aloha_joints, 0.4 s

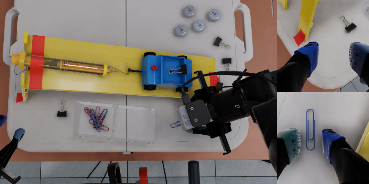R joints 45 22 -86 19 -30 38 66, 244 -123 13, -19 58 -79, 95 31 0, 23. L joints 19 -46 10 89 -27 -24 -1, 222 217 94, 61 -41 -68, -56 -83 0, 37. Camera 204 -35 638, 16 3 -99, 1 -100 -2
[0.337, -0.796, 0.179, 1.559, -0.475, -0.415, -0.011, 0.37, 0.782, 0.391, -1.498, 0.333, -0.527, 0.667, 1.146, 0.23]

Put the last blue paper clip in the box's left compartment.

[0.337, -0.796, 0.179, 1.559, -0.475, -0.415, -0.011, 0.37, 0.761, 0.324, -1.346, 0.205, -0.724, 0.635, 1.223, 0.07]
